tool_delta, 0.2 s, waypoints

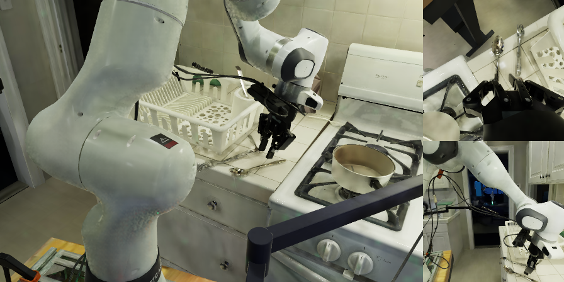R 154 583 903, -31 95 -10, -46 -6 89, 33. Camera 628, 0 52 85, 100 0 0

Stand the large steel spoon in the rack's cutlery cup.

R499490499506503505499
